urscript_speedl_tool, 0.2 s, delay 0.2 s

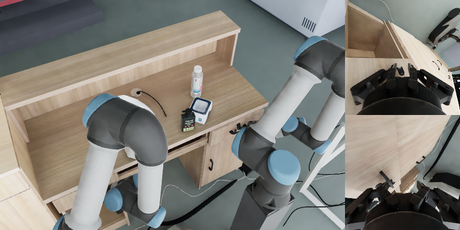R 371 1317 967, -86 50 11, 33 71 -63, 85. L -352 1282 600, -80 60 1, -32 -41 -85, 36. Camera 1202, 0 76 65, 100 0 0

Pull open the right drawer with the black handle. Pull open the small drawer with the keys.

speedl(in_tool([-0.113, 0.161, -0.113, 0.00, 0.00, 0.00]), a=5) # right
rq_move(0) # right
speedl(in_tool([0.102, 0.087, -0.051, 0.00, 0.00, 0.00]), a=5) # left
rq_move(148) # left
